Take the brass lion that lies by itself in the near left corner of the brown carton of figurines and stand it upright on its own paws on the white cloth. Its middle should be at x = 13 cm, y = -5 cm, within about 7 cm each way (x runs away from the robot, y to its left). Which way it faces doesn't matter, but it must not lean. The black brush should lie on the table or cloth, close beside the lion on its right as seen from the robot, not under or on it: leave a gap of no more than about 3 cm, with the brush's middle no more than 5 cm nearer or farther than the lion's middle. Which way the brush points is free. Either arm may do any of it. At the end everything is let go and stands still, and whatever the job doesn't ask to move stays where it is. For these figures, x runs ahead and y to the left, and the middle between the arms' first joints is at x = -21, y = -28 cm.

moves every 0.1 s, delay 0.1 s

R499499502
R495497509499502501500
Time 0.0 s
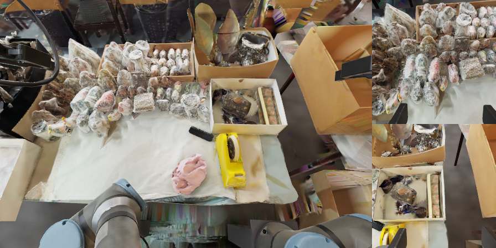C563 R596583318500587549600502496087 L413583327501588548600502495087

R490494521497504503500
R484492533495506504500
R478492544493507505500
R472493553492509506500
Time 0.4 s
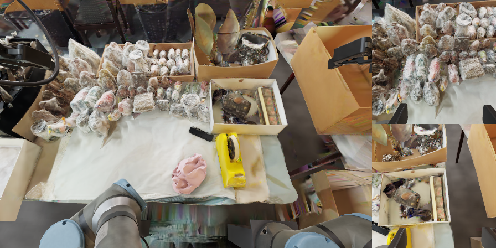C563 R592581326499589546599505491087 L413583327501588548600502495087

R467497563491511507500
R462504571490512507500
R457512578489513507500
R453521582488514507500
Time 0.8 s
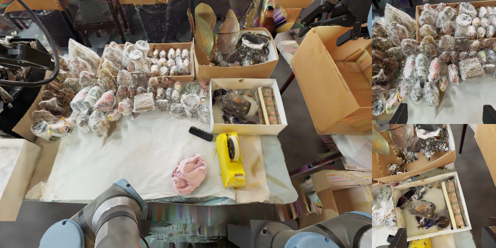C563 R580581349497594535597512477087 L413583327501588548600502495087

R451531584487515506500
R449542584487516505500
R449552581487516504500
R449561576487516504500
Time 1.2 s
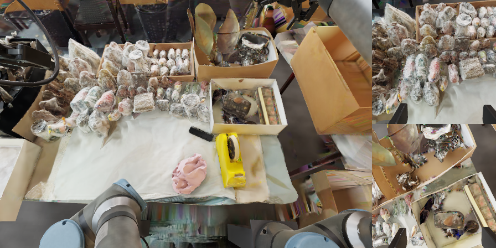C563 R562592379496598521589513457087 L413583327501588548600502495087

R451566570487515503500
R453570562488515502500
R457572553489514501500
R463570543490513501500
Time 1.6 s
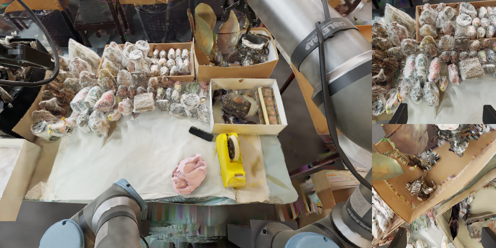C563 R544616404495600506579508439087 L413583327501588548600502495087

R468564535492511500500
R474554527493509500500
R481541518495506500500
R489525510497504500500
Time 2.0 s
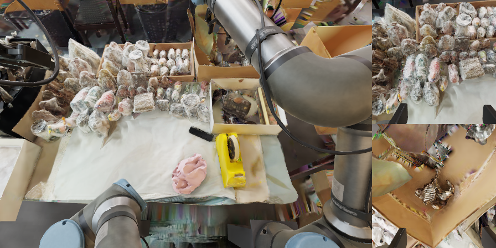C563 R533638416495600497570501429087 L413583327501588548600502495087

R495512504
R498503502
hold
hold
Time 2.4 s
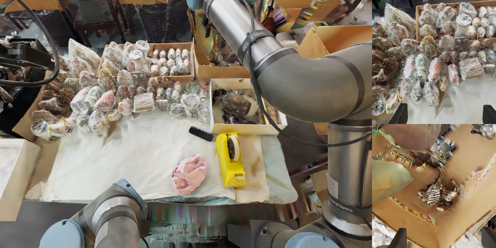C563 R531642417495600495568500427087 L413583327501588548600502495087

hold
R501502501500498500500
R503507501500494501500
R507515502501488501500
R511523502502483502500
R514530501503478502500
R516532500503474503500
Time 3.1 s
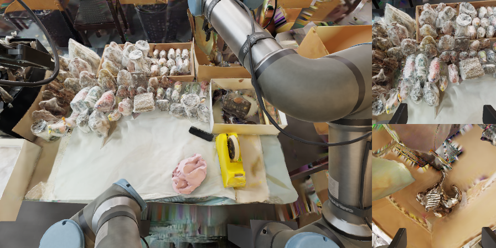C563 R534648418494600496579502438087 L413583327501588548600502495087

R517533499504472503500
R518533498504472503500
R518532497504473502500
R517528496504475502500
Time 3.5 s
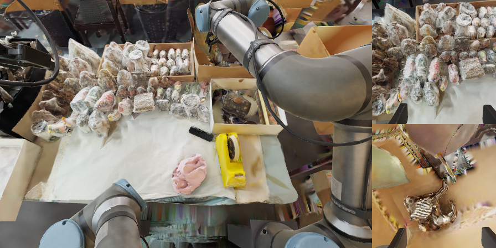C563 R540661418492600498595507469087 L413583327501588548600502495087

R515524496504478501500
R512518495503483501500
R507510497502489501500
R504503499501495501500
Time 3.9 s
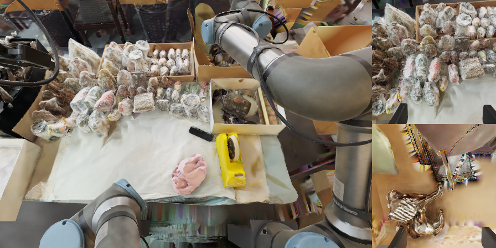C563 R544670416491600500599509494087 L413583327501588548600502495087

hold
hold
hold
hold
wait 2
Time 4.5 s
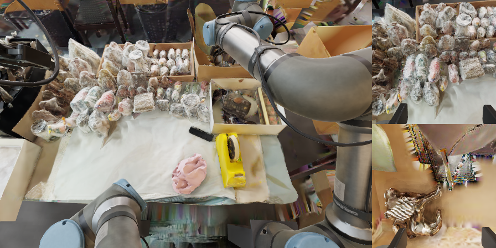C563 R545670416490600500599510497087 L413583327501588548600502495087

hold
hold
hold
R499504499500500500484
R499508499500500500484
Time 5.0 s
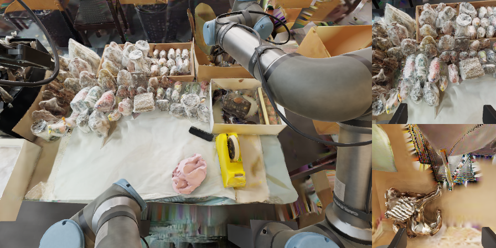C563 R545670416490599500599510497087 L413583327501588548600502495087

R498511500500500500470
R498512500499500500485
R497514499499500500470
R497514499499500500484
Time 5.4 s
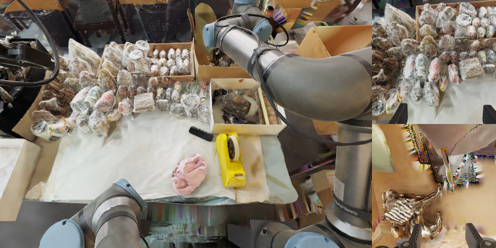C563 R545673416490599500599510497055 L413583327501588548600502495087

R497515500500500500472
R498516500500500499486
R498517499500500499486
R498517499
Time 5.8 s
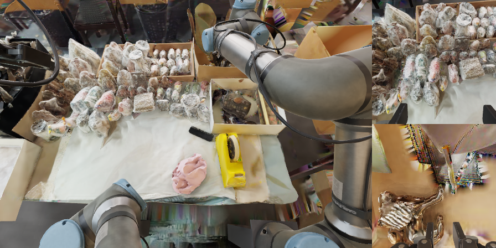C563 R544677417490599500599510497026 L413583327501588548600502495087

R498518499
R498517500
R498516499
R498514499
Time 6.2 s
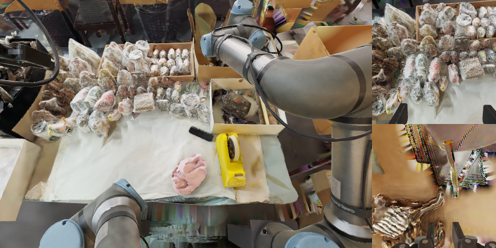C563 R544682417490600501599510497024 L413583327501588548600502495087

R498513499
R499513500
R499510499
R500507499
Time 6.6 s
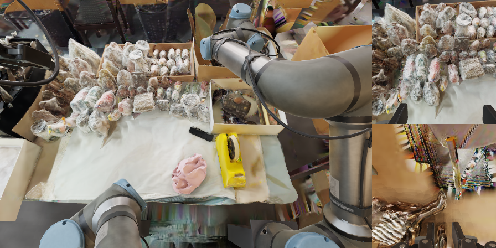C563 R543686417490600501599510497024 L413583327501588548600502495087

R500503499499500500476
R499502500499500500476
R499503499499500500478
R500503499500500500491
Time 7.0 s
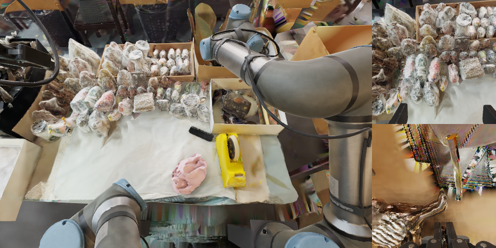C563 R543686416490600500599510497010 L413583327501588548600502495087

R500502499500500500491
R500502499500500500490
R500502499
R500502499
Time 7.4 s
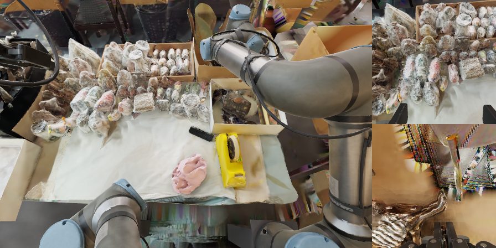C563 R543686417490600500599510497010 L413583327501588548600502495087

R500502499
R500502499
R501497499
R501491499
R502486499
R502482501
R502482501
R501482501
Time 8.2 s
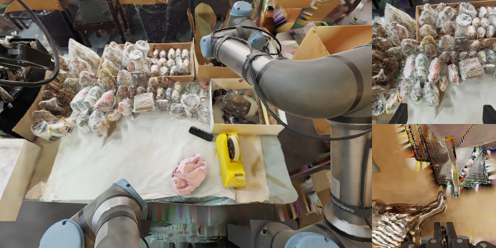C563 R543683416490600500599510497010 L413583327501588548600502495087

R501487501
R501493501
R501497501
R500497501
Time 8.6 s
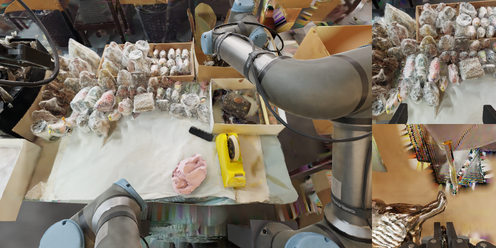C563 R544680416490600500599510497010 L413583327501588548600502495087

R500497501
R500498501
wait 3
R498478499
R493432493
